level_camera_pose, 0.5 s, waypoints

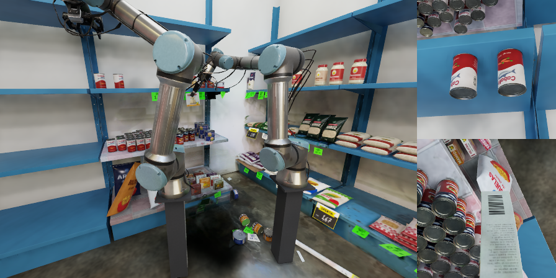R -107 18 1201, -55 83 -3, -1 -4 -100, 24. L -545 -257 908, -25 53 81, -96 0 -29, 66. Camera 794, 0 26 97, 100 1 0
R473504550445583497499496400024 L364436477475553581404500471066

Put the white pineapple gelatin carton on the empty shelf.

R467467564445583509480497402023
